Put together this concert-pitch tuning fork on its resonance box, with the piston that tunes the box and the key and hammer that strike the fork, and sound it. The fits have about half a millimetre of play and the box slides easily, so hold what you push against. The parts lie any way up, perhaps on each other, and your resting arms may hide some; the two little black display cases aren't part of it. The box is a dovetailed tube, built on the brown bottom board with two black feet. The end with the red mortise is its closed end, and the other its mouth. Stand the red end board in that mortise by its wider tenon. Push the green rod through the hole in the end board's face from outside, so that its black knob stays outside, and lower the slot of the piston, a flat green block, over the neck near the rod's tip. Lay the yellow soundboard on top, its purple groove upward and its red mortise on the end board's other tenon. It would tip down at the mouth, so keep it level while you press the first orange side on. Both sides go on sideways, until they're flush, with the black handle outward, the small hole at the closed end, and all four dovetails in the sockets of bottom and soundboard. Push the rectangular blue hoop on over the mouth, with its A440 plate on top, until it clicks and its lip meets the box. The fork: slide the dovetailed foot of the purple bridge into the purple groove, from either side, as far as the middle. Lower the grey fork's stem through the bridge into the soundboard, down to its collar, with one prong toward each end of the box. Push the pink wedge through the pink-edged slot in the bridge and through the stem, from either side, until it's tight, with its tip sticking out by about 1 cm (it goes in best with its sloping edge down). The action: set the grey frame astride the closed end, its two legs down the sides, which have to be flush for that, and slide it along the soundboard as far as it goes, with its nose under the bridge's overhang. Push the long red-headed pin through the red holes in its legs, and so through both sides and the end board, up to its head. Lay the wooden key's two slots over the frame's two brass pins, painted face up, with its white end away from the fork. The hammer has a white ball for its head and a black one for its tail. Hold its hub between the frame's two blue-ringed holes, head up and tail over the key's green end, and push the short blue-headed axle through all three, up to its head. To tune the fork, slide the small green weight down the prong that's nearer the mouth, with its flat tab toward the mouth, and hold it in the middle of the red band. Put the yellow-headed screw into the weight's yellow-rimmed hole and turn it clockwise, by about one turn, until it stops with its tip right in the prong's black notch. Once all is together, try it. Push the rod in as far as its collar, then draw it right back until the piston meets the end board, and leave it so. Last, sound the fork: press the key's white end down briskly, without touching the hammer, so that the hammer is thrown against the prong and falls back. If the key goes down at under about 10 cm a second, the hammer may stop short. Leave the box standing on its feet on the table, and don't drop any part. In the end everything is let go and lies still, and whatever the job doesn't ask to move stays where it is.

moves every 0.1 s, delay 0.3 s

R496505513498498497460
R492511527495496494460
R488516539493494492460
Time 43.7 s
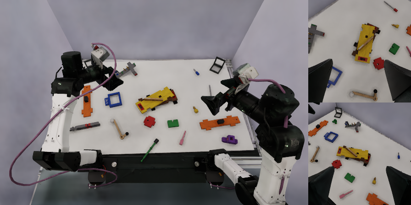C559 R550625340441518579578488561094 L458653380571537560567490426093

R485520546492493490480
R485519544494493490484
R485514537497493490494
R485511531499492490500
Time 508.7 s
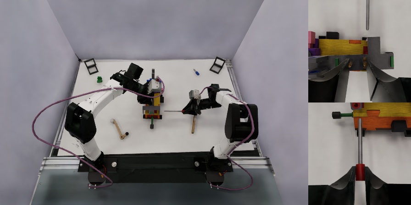C559 R539718367407537503503499600016 L499700373575566498496501400032

L490498507502497502490
L491498507502497502490
L493498505502497502490
L495497503502498502490
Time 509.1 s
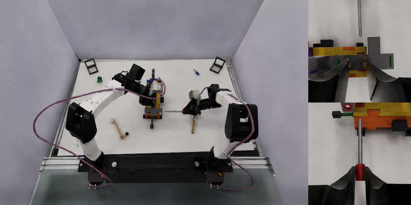C559 R539718367407537503503500600016 L501700371576564494493499400032

L497497502
L498497502
L499496502
L500495502
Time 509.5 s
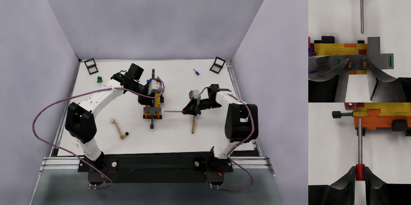C559 R539718367407537503503500600016 L499700372576565495495498400032

L501495501
L501496501
L502497501
L502498501
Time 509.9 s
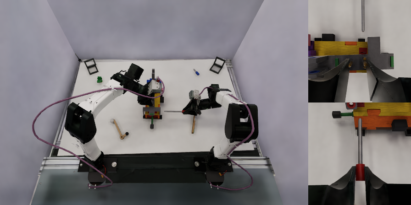C559 R539718367407537503503500600016 L499700372575566496496499400032

L502499501
hold
hold
hold
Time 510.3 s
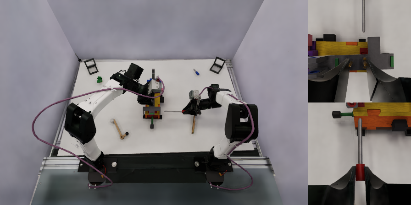C559 R539718367407537503503500600016 L499699372575566497496500400032

L501501500500502500490
L502500500500503500490
L502500500500504500490
L503503499499505500490
L502507498498504501490
L502509497496503501490
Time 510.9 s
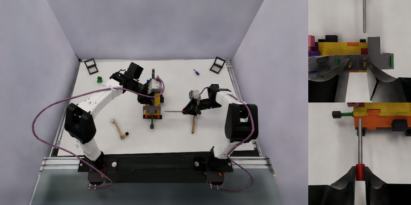C559 R539718367407537503503500600016 L499698373576566498495502400032

L502511497496502501490
L502510497495502500490
L502508497496501500490
L502505497497501499490
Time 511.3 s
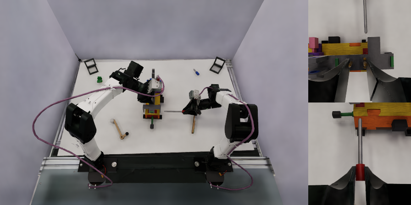C559 R539718367407537503503500600016 L499697373575566497493504400032

L501501498
L501499498
hold
hold
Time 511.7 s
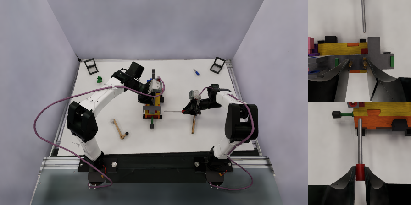C559 R539718367407537503503500600016 L500699373575566494492501400032

hold
hold
L499504500
L499506500
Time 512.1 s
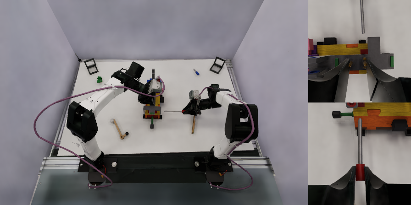C559 R539718367407537503503500600016 L500699372575565494491501400032

L499509500
L499511500
L499511500
L500510501
L500510501
L500509501
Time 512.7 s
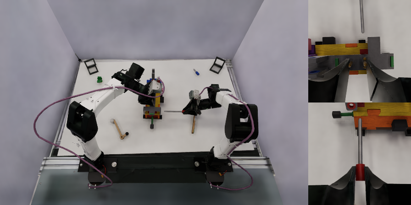C559 R539718367407537503503500600016 L500701372575566493491500400032

L500510501
L500510500
L500508500
L500505500
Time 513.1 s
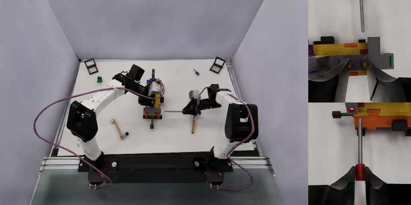C559 R539718367407537503503500600016 L500704372575566493491500400032

L500502501
hold
hold
hold
